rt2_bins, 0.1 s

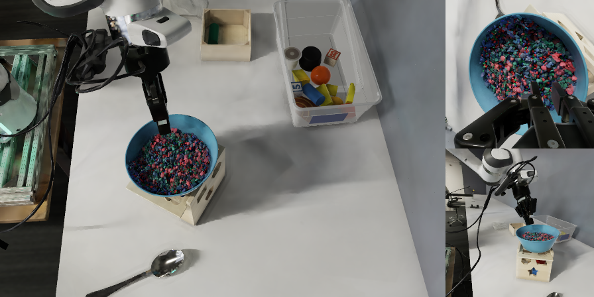R 449 -248 229, 11 -45 -89, -14 88 -46, 20. Camera 530 -640 884, 3 46 -89, 100 -7 0

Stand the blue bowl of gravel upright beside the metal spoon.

0 132 134 130 128 127 114 168
